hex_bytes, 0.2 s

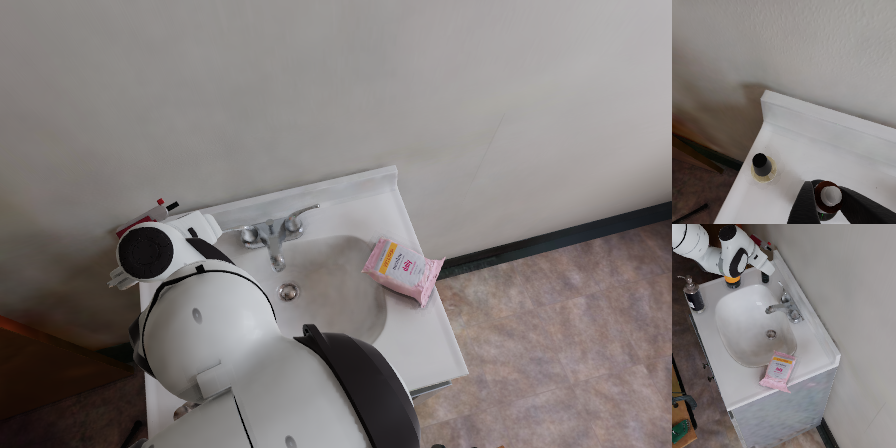R -348 801 357, -27 88 39, 82 0 57, 21. Camera 894, -1 89 46, 100 2 0

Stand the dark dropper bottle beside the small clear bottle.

7FD8017FB800800800FFF
